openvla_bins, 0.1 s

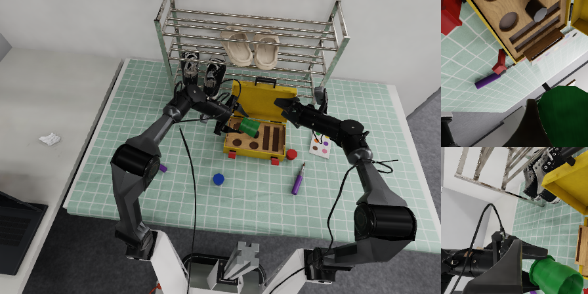R 200 -128 799, -71 -42 57, 48 32 82, 75. L 70 -84 858, 75 30 59, 43 -90 -9, 55. Camera 910, 3 -50 -87

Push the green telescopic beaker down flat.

128 128 128 128 128 128 192 132 124 127 119 133 119 37
